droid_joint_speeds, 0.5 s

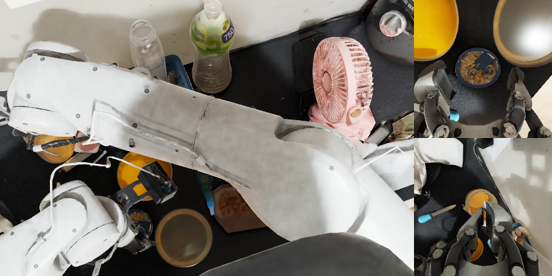R joints 28 -112 -33 -37 30 -9 49, 553 209 213, 39 41 -82, 87 -46 18, 2. L joints 15 -46 -7 -113 19 -4 -73, 346 103 26, 6 -21 -98, -95 -31 0, 83. Camera 178 15 896, 31 -11 -94, -34 -94 0

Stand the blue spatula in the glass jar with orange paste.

[-0.17, -0.02, 0.03, 0.08, -0.17, 0.00, -0.05, 1.00, -0.03, -0.01, 0.10, 0.03, 0.02, 0.01, 0.08, 0.30]
